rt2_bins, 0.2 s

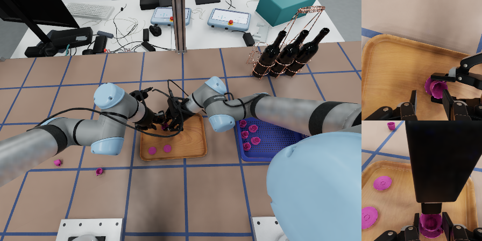R 497 86 33, -21 71 -68, 96 27 -1, 35. L 488 112 63, 8 -28 -96, 26 -92 29, 39. Camera 225 -13 697, 41 3 -91, -2 -100 -5

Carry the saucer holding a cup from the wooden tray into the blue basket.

0 128 128 128 128 128 128 178 128 128 128 128 128 128 143
